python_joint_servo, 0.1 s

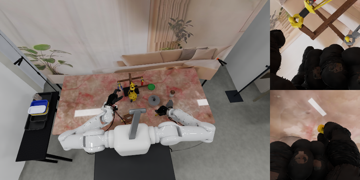R joints -93 -15 46 -99 -47 -15 -13, 311 -273 41, -22 46 -86, -93 -36 5, 6, tips 20 -135 193, 12 -157 192, 8 -122 130, 21 -120 123, 32 -118 111. L joints 73 -32 -31 -122 -6 10 46, 428 73 307, 34 -94 5, 94 34 0, 48, tips -18 113 192, -15 175 195, -1 122 125, 9 123 120, 18 125 101. Camera -197 -17 1426, 50 -3 -86, -9 -100 -2
right.servo_j([-1.627, -0.268, 0.807, -1.725, -0.822, -0.260, -0.228])
right.gripper.move(0.006)
right.move_thumb(0.020, -0.135, 0.193)
right.move_index(0.012, -0.157, 0.192)
right.move_middle(0.008, -0.122, 0.130)
right.move_ring(0.021, -0.120, 0.123)
right.move_little(0.032, -0.118, 0.111)
left.servo_j([1.272, -0.557, -0.539, -2.124, -0.105, 0.183, 0.802])
left.gripper.move(0.048)
left.move_thumb(-0.018, 0.113, 0.192)
left.move_index(-0.015, 0.175, 0.195)
left.move_middle(-0.001, 0.122, 0.125)
left.move_ring(0.009, 0.123, 0.120)
left.move_little(0.018, 0.125, 0.101)

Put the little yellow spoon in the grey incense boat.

right.servo_j([-1.632, -0.250, 0.813, -1.741, -0.815, -0.258, -0.231])
right.gripper.move(0.000)
right.move_middle(0.008, -0.122, 0.129)
left.gripper.move(0.050)
left.move_thumb(-0.017, 0.113, 0.192)
left.move_index(-0.015, 0.174, 0.195)
